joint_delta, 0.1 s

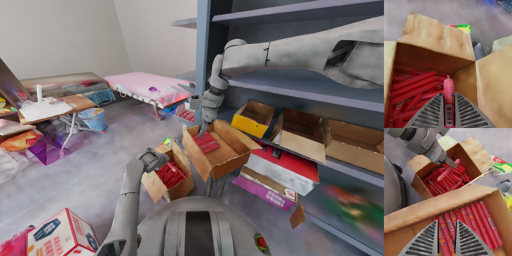R joints 61 -30 -108 -94 48 -51 55, 541 -22 592, 8 21 -97, 99 4 10, 28. L joints 51 -6 -8 -105 -61 47 51, 584 208 310, 63 -2 -78, 56 -68 47, 16. Base. Camera 38 24 987, 81 0 -58, 0 -100 0

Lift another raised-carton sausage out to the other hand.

R525493467486463531542496 L472497500563510500499484 B500500500
